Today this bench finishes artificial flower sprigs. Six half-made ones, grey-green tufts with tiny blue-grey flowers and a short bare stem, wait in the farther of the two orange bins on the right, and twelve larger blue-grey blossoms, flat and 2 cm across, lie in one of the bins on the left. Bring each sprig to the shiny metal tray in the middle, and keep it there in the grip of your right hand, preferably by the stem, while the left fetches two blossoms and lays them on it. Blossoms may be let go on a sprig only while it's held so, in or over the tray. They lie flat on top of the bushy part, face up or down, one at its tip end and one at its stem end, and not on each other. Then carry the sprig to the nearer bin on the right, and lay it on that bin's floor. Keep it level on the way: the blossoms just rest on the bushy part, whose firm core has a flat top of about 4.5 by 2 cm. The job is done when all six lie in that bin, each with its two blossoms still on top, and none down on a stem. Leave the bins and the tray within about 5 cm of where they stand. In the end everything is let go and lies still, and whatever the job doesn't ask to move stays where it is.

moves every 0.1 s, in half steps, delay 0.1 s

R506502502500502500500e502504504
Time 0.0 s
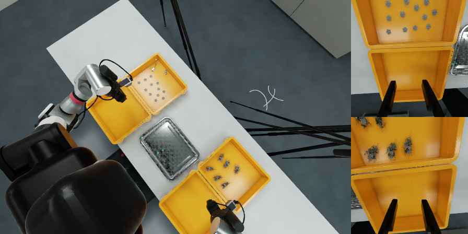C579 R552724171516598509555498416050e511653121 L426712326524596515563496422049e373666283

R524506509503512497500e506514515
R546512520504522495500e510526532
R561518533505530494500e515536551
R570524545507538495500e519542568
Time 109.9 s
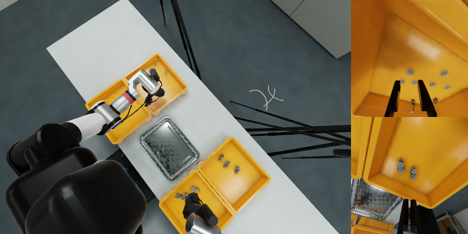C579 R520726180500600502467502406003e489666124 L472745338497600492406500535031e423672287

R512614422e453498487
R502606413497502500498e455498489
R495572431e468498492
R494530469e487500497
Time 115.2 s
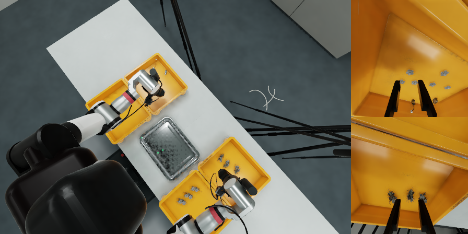C579 R577738212500600500422500563036e517669165 L472745338497600492406500535031e423672287

R499516520500512500500e499500523
R500506510e500500510
hold
hold
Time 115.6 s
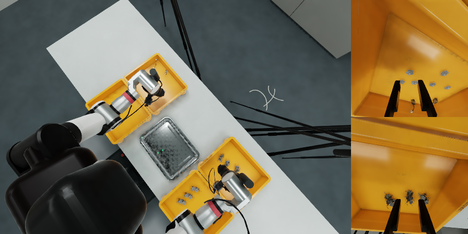C579 R577740214500600500425500567036e516670169 L472745338497600492406500535031e423672287

hold
hold
R499512502500502500486
R500524500500502500486
R497530500500502500492
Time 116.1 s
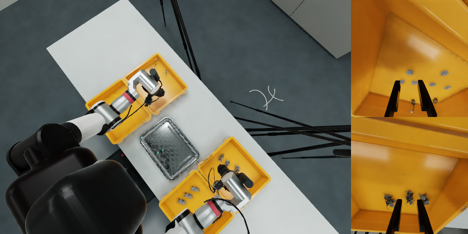C579 R577742214500600500426500567024e516670169 L472745338497600492406500535031e423672287

R497526500
R497526500
R500528500
R497530500
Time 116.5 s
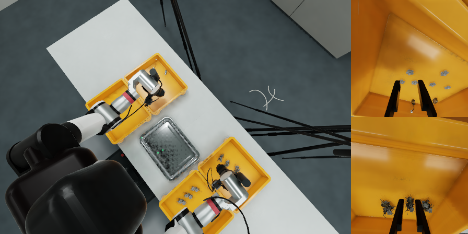C579 R577748214500600500427500568023e516670171 L472745338497600492406500535031e423672287

R496530502
R499524502
R499516502
R499512502
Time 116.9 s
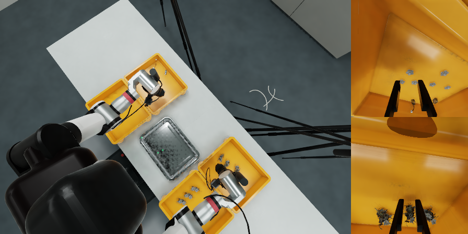C579 R577753214500600500427500568023e516670172 L472745338497600492406500535031e423672287

R499506502499500502488
R499502502499500502488
R500500503500498500493
hold
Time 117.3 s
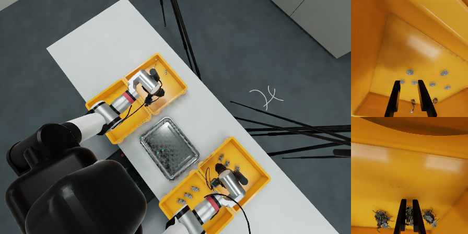C579 R577753214500600500427500568011e516669173 L472745338497600492406500535031e423672287

hold
hold
hold
R498500499500500500490
R501500498500500500490
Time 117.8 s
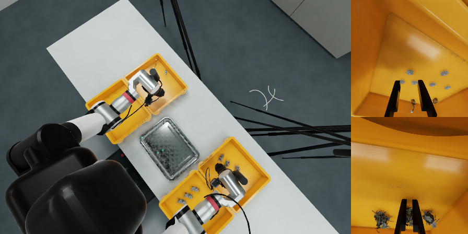C579 R577753215500600500426500567003e516669173 L472745338497600492406500535031e423672287

hold
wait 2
R500482497
R498464499
R495432503
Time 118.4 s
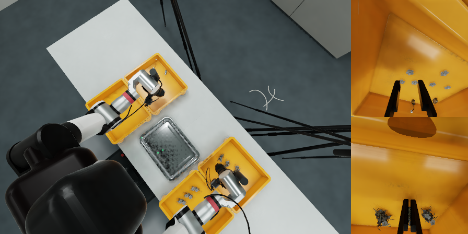C579 R577750214500600500426500567003e516670172 L472745338497600492406500535031e423672287

R489408507
R495440506
R502484501
R498502496
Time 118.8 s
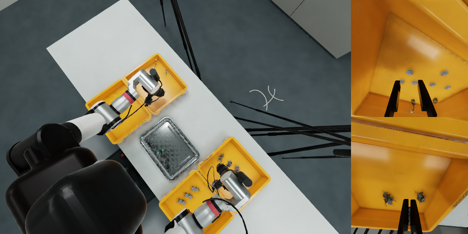C579 R575739215500600500426500567003e515670169 L472745338497600492406500535031e423672287

hold
hold
R498498509501496498499e500500500
R489494529501482498499e502498504
R474490559501460496499e507494511
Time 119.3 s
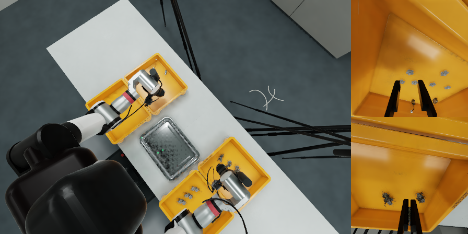C579 R574738217500600500423500563003e516670169 L472745338497600492406500535031e423672287

R461486587502440494499e510492516
R444486602502426491499e513490519
R423488605502416491499e515488520
R403494599501406493499e515486520
